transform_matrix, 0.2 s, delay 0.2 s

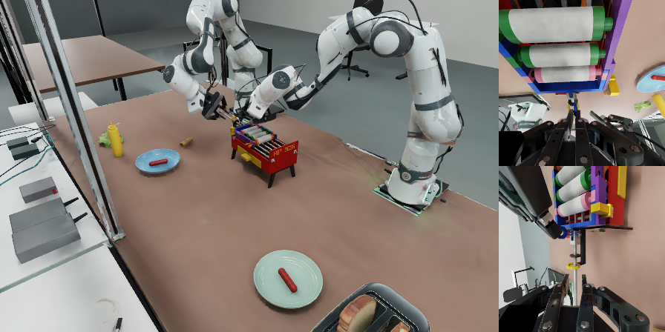R 346 -241 189, -72 0 -70, 70 -8 -71, 23. L 317 -148 209, -4 -74 -67, 100 -8 2, 4. Camera 1126 908 806, -53 -65 -55, -78 63 0
right matrix: 0.054 0.696 -0.716 0.346 0.997 -0.075 0.002 -0.241 -0.052 -0.715 -0.698 0.189; gripper: 0.023
left matrix: 0.068 0.997 -0.044 0.317 0.667 -0.078 -0.741 -0.148 -0.742 0.021 -0.670 0.209; gripper: 0.004

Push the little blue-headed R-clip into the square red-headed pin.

right matrix: 0.054 0.695 -0.717 0.346 0.997 -0.075 0.003 -0.241 -0.052 -0.715 -0.697 0.189; gripper: 0.022
left matrix: 0.060 0.997 -0.040 0.318 0.671 -0.070 -0.738 -0.147 -0.739 0.017 -0.674 0.206; gripper: 0.000
